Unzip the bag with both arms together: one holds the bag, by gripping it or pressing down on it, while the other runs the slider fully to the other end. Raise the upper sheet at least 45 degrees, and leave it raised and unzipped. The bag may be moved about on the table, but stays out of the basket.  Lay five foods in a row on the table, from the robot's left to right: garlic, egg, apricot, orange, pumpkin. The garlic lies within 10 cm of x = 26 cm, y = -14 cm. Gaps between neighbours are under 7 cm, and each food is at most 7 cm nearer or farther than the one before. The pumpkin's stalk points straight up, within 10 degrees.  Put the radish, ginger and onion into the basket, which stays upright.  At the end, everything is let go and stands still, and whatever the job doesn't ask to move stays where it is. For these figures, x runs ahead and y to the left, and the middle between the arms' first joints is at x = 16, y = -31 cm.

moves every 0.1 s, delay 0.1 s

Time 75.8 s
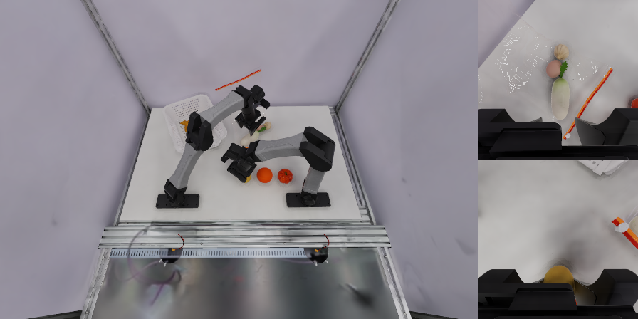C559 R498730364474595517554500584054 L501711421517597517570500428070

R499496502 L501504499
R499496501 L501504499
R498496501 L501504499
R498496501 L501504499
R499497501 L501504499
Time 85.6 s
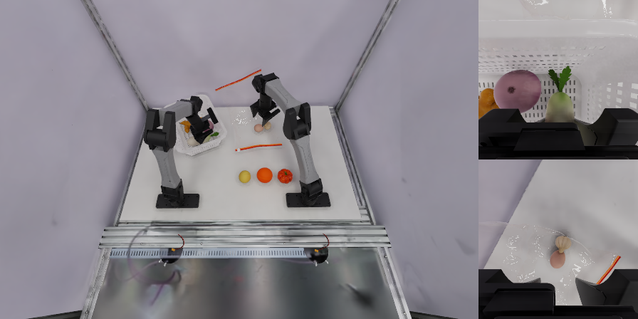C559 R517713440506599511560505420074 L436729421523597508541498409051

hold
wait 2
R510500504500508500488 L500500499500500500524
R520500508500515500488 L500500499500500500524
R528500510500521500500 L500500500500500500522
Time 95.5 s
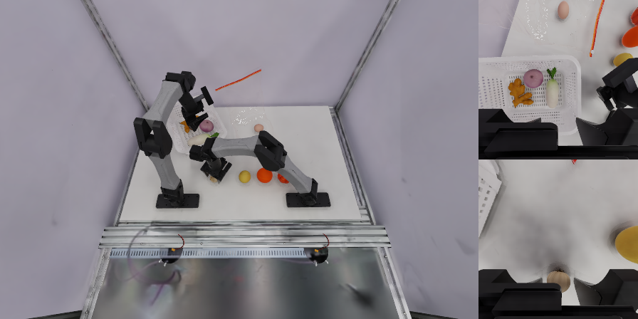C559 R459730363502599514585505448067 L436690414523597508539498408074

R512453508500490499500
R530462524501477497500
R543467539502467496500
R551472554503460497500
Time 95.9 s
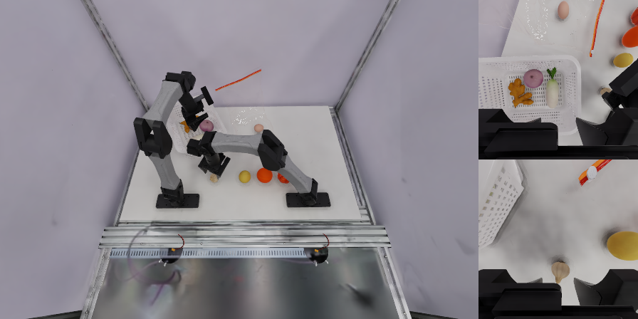C559 R461722367501599514593504463067 L436690414523597508539498408074

R554477558504456496500
R551481555504452497500
R547483551504450498500
R545483550504448498500
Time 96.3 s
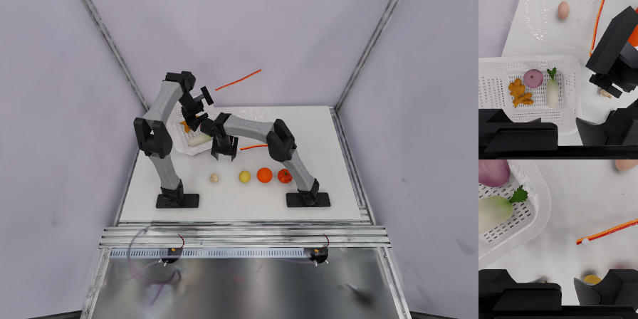C559 R477718387500599516600500500067 L436690414523597508539498408074

R545481550504448499500
R545480552504448499500
R546480553504448499500
R545479553504448500500
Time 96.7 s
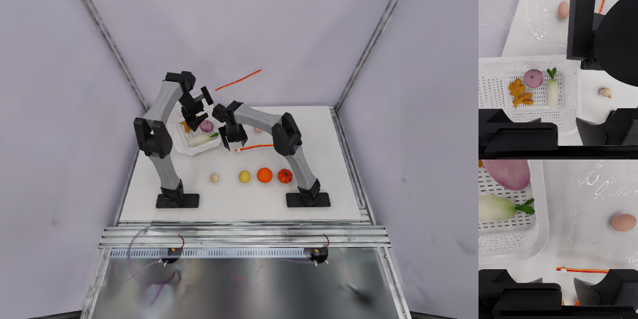C559 R491716403497599516590495544067 L436690414523597508539498408074

R543478553504448500500
R541476555505448501500
R540477555505448501500
R542481552504448499500
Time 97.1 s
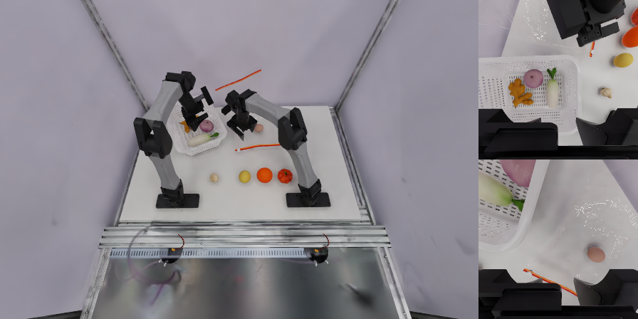C559 R504712421490598517561493579067 L436690414523597508539498408074

R543486550502449497500
R540493544501452496500
R537498539499455495500
R528506525495464495500
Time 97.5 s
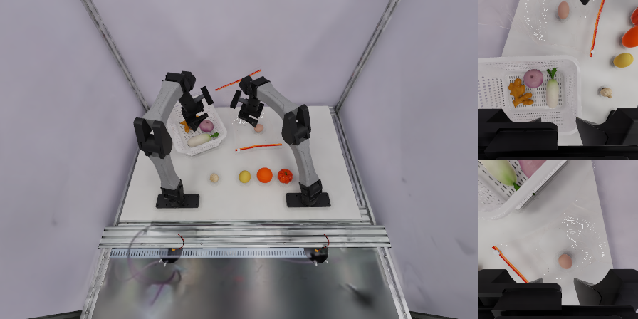C559 R517707437486598516523488597067 L436690414523597508539498408074

R519511516493472496500
R510517504491481496500
R505520497489488496500
R502514494491493498500
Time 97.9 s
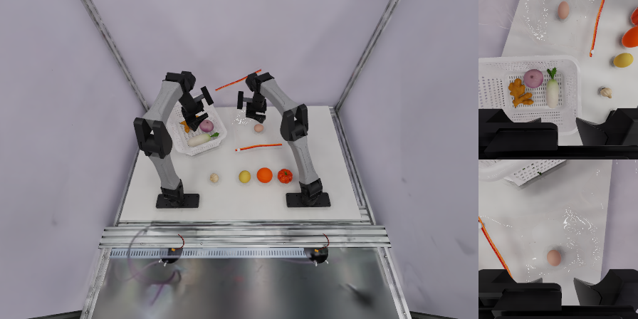C559 R521712443488599508502492600067 L436690414523597508539498408074

R502506494494496499500
R503500493496498500500
R502497496497498501500
R501497497
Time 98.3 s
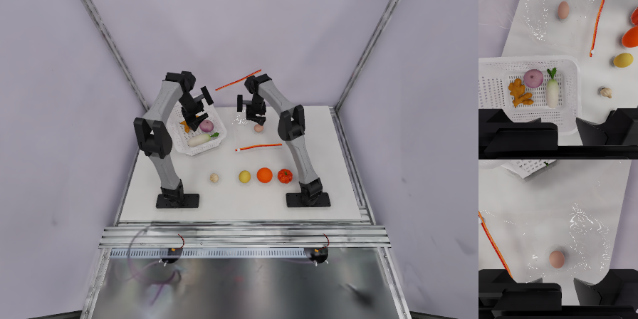C559 R521714442490599504499496600067 L436690414523597508539498408074

R501498498
R501500498
R502501498
R502501498
R501501498
R501501498
R501501498
R502501498
R502501498
R502501498
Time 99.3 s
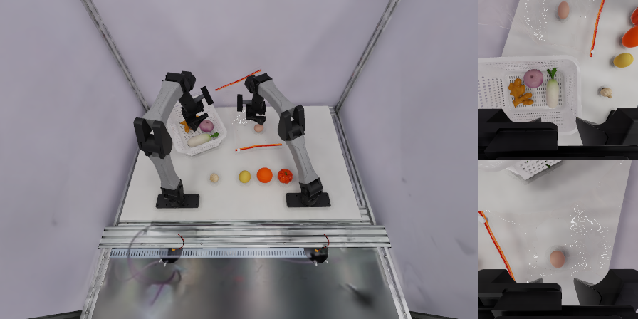C559 R521713442489599503498496600067 L436690414523597508539498408074

R502501499
R502501499
R502500499
R502501499
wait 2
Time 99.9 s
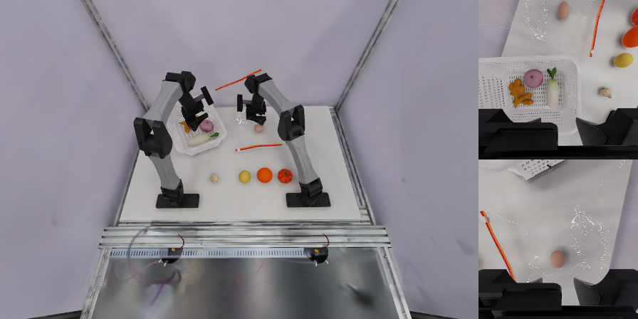C559 R521713442489599503498497600067 L436690414523597508539498408074

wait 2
R499513500 L494499496501493499500
R497525500 L488499491502487499500
R496537501 L479498483503476498500
R494538504 L470493476505467497500
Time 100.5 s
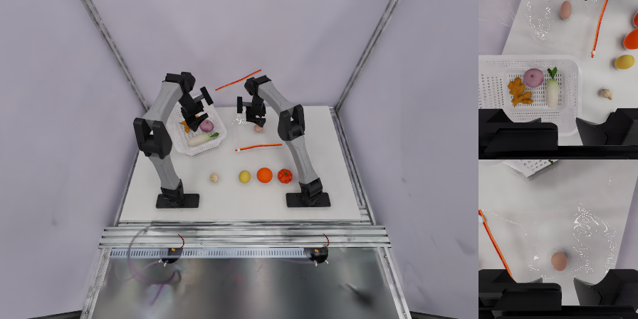C559 R521721440490600498498502600067 L435692412523597509546497411074

R492530510505501502500 L465489474507461497500
R490525512506501503500 L464488475508458497500
R490521510505500503500 L465491475507457497500
R491519507504500502500 L465494476506457497500
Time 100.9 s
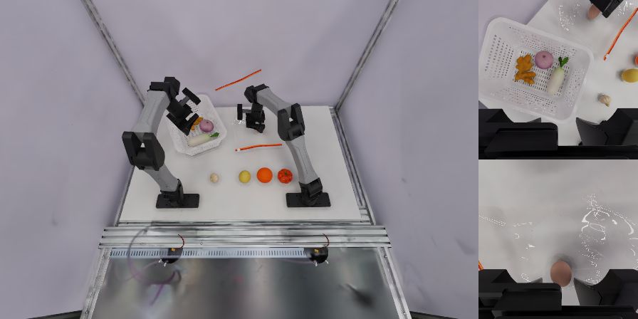C559 R521730441490599499498500600067 L423688404518595524577501436074

R493514505503501502500 L466496475506457496500
R494510502 L467496475506458496500
R495506501501500501460 L470496476505461497500
R496505500501500500460 L473496479505465497500
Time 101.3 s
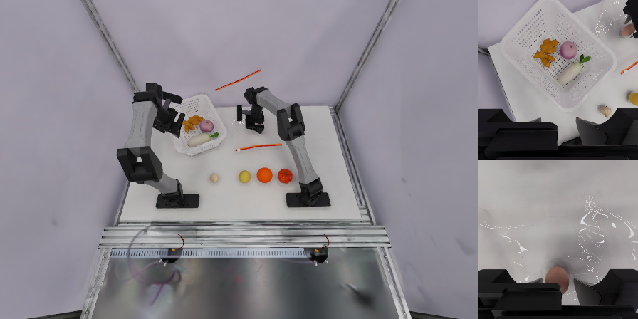C559 R520732443488599502498498600053 L412687396508593535597501474074

R496505498500501500466 L478498482504470497500
R497505498500501500479 L481500483503474498500
R497505497500501500479 L487500486502480498500
R497505497500500500479 L490500489502485498500
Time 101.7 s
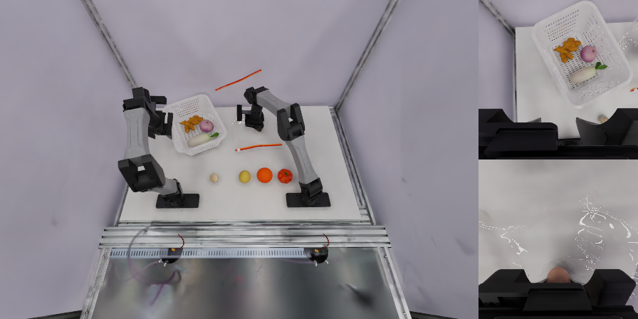C559 R520732443488599502498497600041 L405686392499592539600500501074

R497489497501500500490 L495501492502490499500
R497474497503500501490 L498502494501494499500
R495453493505500502490 L500502495501496500500
R493434491507501503490 L500501496
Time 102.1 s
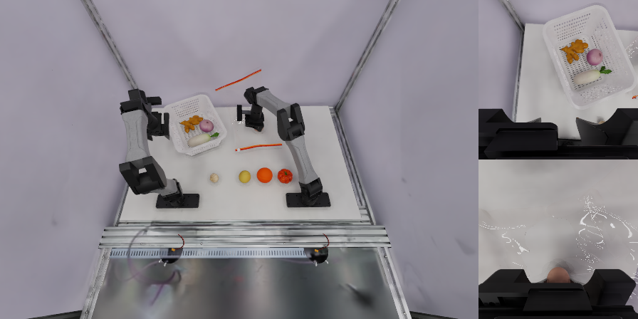C559 R520731442489599501498499600041 L404686391498592540600499508074

R483428478509501504490 L500501496
R476430466509501504490 L500501495
R467451443505501502490 L500501495
R463474427 L501501495
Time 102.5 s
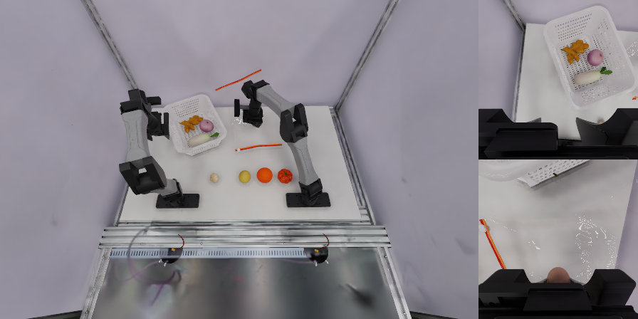C559 R513713434484598508496491600041 L403686391497592540600499509074

R461491420499503498490 L501501495
R460495423500504499490 L501501495
R459491430502506501490 L500502495
R460487432503507502490 L500502495
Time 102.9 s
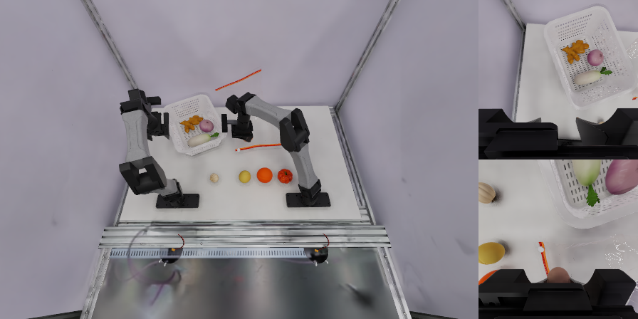C559 R500714406489599500491499600041 L403686391497592540600500509074

R460485432504507503490 L501501496
R460487430503507503490 L500501498
R463490432502508502490 L500501498
R467492437502508502490 L500501498
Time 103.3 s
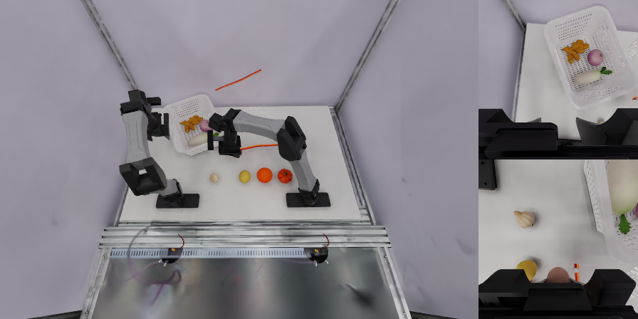C559 R486713382490599500491499600041 L404686390497592540600500509074

R475500453502508502490 L500501498
R480507467502508502490 L500501498
R485520481502507502490 L500501498
R488533488502506501490 L500501498
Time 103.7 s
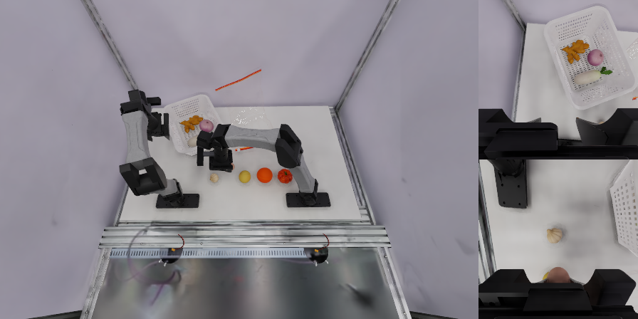C559 R479714367488599500493499600041 L404686390497592540600500509074

R493543493502505500490 L500501498
R493547493502504500490 L500501498
R492538495503503502490 L500500498
R490529497503502504490
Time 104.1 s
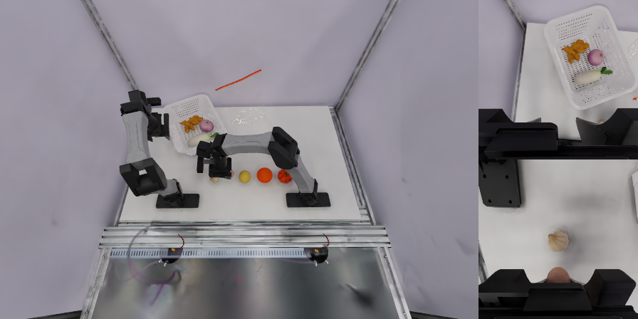C559 R480728364492600500496500600041 L404686390496591540600500510074

R490516500503502504490
R491507501503502504490
R494504501503502503490
R497502500503501502490
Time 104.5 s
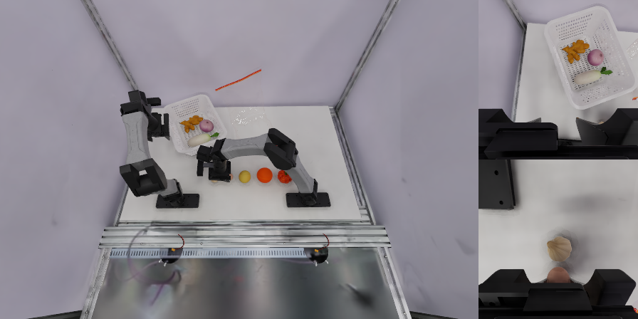C559 R477731364489599501497499600041 L404686390496591540600500510074

R499502499
R501502499
R501501499
hold
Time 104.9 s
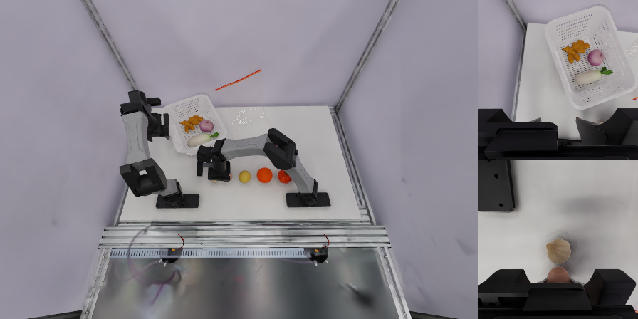C559 R477732364488599502497498600041 L404686390496591540599500510074

hold
hold
R501501499502501500534
R500500499501501500534
R499499499501501500530
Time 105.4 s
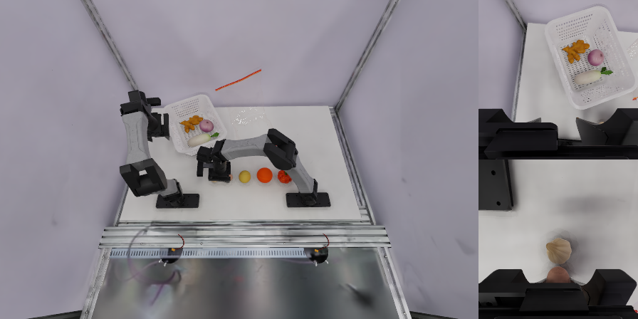C559 R477732364489599502497497600066 L404686390496591540599500510074

R499498500501501501508
R499498500
R499498500
R499498500
